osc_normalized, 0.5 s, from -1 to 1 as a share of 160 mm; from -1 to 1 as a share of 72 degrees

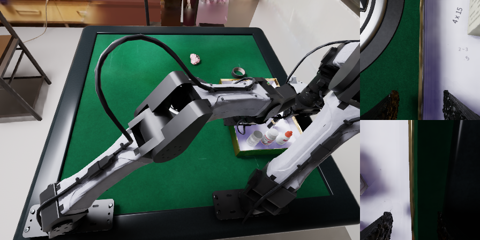R 270 -464 31, -1 1 -100, -1 -100 -1, 44. L 281 -238 30, 53 2 -84, 0 -100 -3, 42. Camera -69 3 557, 54 -10 -84, -9 -99 7

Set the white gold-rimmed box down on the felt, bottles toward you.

[-0.041, 0.030, 0.233, 0.012, 0.016, 0.000, 0.06, -0.022, 0.046, 0.230, 0.011, 0.004, 0.000, 0.08]
